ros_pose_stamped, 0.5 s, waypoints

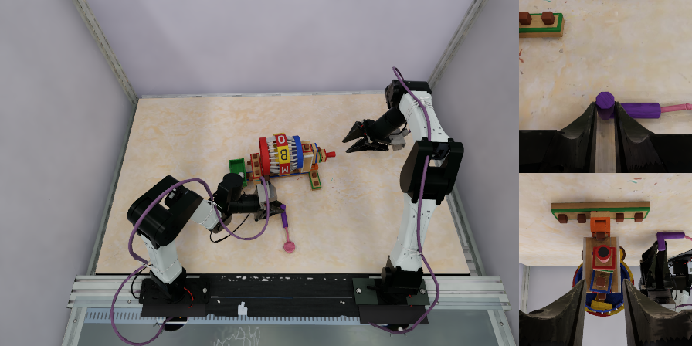R 411 -223 139, -7 49 -87, -99 -12 1, 36. L 245 -4 40, 14 -95 -27, -99 -14 -2, 16. Camera -157 25 959, 50 4 -87, 1 -100 -4
right_pose: {position: {x: 0.4115, y: -0.2228, z: 0.1388}, orientation: {x: -0.724, y: 0.640, z: 0.194, w: 0.167}}
right_gripper: {position: 0.0360}
left_pose: {position: {x: 0.2452, y: -0.0044, z: 0.0399}, orientation: {x: 0.597, y: -0.527, z: 0.462, w: 0.392}}
left_gripper: {position: 0.0157}

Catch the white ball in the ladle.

right_gripper: {position: 0.0367}
left_pose: {position: {x: 0.2473, y: 0.0012, z: 0.0351}, orientation: {x: 0.608, y: -0.520, z: 0.453, w: 0.394}}
left_gripper: {position: 0.0006}
